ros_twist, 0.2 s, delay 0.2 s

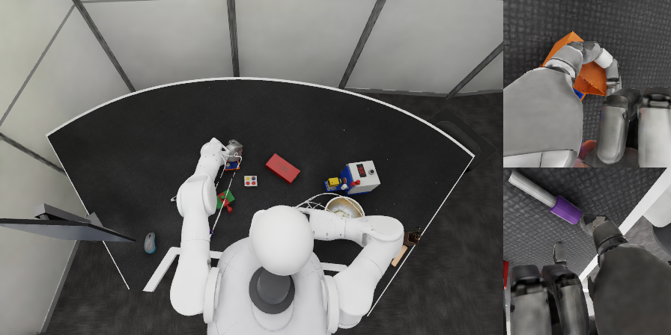R 251 16 59, -4 9 -99, -42 -90 -6, 35, tips -53 -75 197, -50 -118 197, -28 -79 95, -8 -80 88, 11 -86 81. L 658 203 62, 67 26 -69, 26 -96 -10, 13, tips -45 88 187, -46 112 189, -26 85 90, -5 87 85, 13 92 75. Camera 33 53 1293, 40 2 -92, 6 -100 0

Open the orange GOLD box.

right_twist: {linear: {x: 0.000, y: 0.000, z: 0.000}, angular: {x: 0.00, y: 0.00, z: 0.00}}
right_gripper: {position: 0.036}
right_thumb: {thumb_x: 0.000, thumb_y: 0.000, thumb_z: 0.000}
right_index: {index_x: 0.000, index_y: 0.000, index_z: 0.000}
right_middle: {middle_x: 0.000, middle_y: 0.000, middle_z: 0.000}
right_ring: {ring_x: 0.000, ring_y: 0.000, ring_z: 0.000}
right_little: {little_x: 0.000, little_y: 0.000, little_z: 0.000}
left_twist: {linear: {x: -0.001, y: 0.003, z: -0.001}, angular: {x: 0.03, y: 0.01, z: 0.01}}
left_gripper: {position: 0.032}
left_thumb: {thumb_x: -0.018, thumb_y: -0.035, thumb_z: 0.015}
left_index: {index_x: -0.011, index_y: 0.030, index_z: 0.010}
left_middle: {middle_x: 0.000, middle_y: 0.000, middle_z: 0.000}
left_ring: {ring_x: 0.000, ring_y: 0.000, ring_z: 0.000}
left_little: {little_x: 0.000, little_y: 0.000, little_z: 0.000}
